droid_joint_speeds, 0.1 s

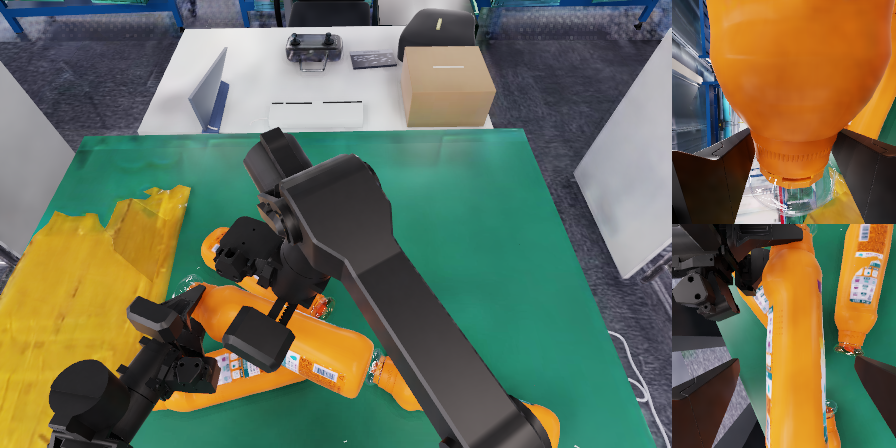R joints 33 121 129 -85 -17 -33, 347 31 269, 3 36 -93, 92 -36 -11, 86. L joints -7 96 19 70 13 92, 389 160 185, 93 -35 -12, -11 5 -99, 48. Camera 143 -54 726, 58 3 -81, 2 -100 -2

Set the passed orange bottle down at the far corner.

[0.02, -0.19, -0.50, 0.33, 0.02, 0.04, 0.00, 0.05, -0.28, 0.09, -0.35, 0.08, 0.02, 0.95]
